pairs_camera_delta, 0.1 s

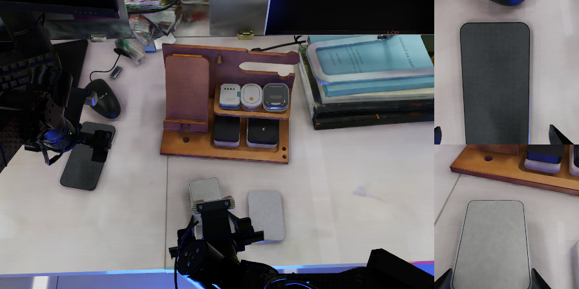R -12 143 859, -17 -48 86, 98 -16 10, 63. L -277 9 893, 4 25 97, 98 16 -8, 87. Camera 854, 1 -49 -87

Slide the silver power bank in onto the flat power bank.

R: position x=+9 y=-27 z=-4 rotation rx=+1.0 ry=+2.4 rz=+4.0 grip=-20 | L: position x=+0 y=+0 z=+0 rotation rx=-0.1 ry=+0.0 rz=+0.0 grip=+1
